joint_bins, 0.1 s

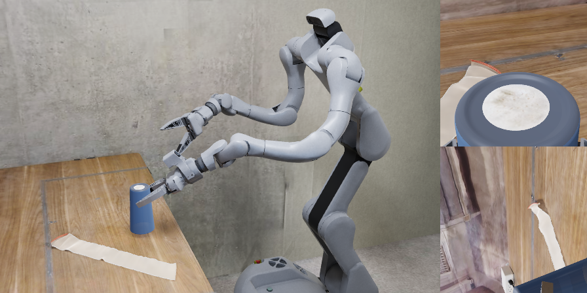R joints -59 -5 7 -119 120 -25 -48, 613 -101 254, 81 49 -32, -38 1 -93, 118. L joints 29 23 24 -87 -33 38 7, 773 144 139, 84 -22 -50, -25 -97 0, 79. Base. Camera 988 1728 912, -29 -89 -34, -95 31 0

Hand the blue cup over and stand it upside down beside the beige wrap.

128 128 128 128 128 128 128 255 128 128 128 129 128 127 128 155 128 128 128
